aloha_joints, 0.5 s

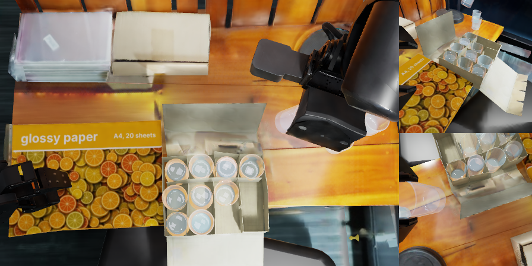R joints -74 -38 91 -109 -55 77 25, 386 -123 200, -6 11 -99, 97 -23 -8, 43. L joints -31 99 -82 -117 -38 -31 4, 228 282 195, 23 -69 -68, -46 54 -71, 49. Camera 156 39 990, 23 2 -97, 9 -100 0
[-0.541, 1.730, -1.432, -2.043, -0.656, -0.535, 0.066, 0.46, -1.284, -0.668, 1.589, -1.899, -0.964, 1.343, 0.433, 0.42]

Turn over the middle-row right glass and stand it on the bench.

[-0.536, 1.733, -1.437, -2.040, -0.656, -0.537, 0.064, 0.47, -1.515, -0.366, 2.023, -1.492, -0.876, 1.436, 0.668, 0.29]
